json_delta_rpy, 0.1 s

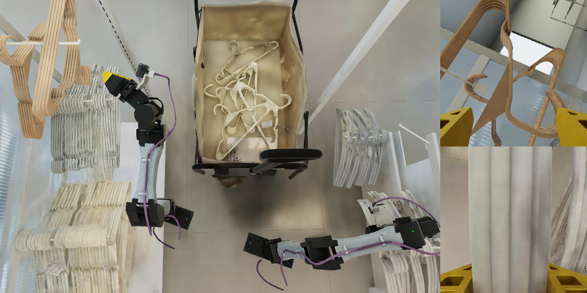R 180 -535 550, 2 -13 -99, 48 -87 13, 40. L 320 463 829, 33 90 29, 40 14 -90, 61. Camera -2 -2 1658, 26 9 -96, 34 -94 1

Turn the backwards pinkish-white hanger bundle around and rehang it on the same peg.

{"right": {"position": {"x": 7.0, "y": -0.1, "z": 0.9}, "rotation": {"roll": -1.0, "pitch": 0.2, "yaw": -0.3}, "grip": 0.00}, "left": {"grip": 0.64}}
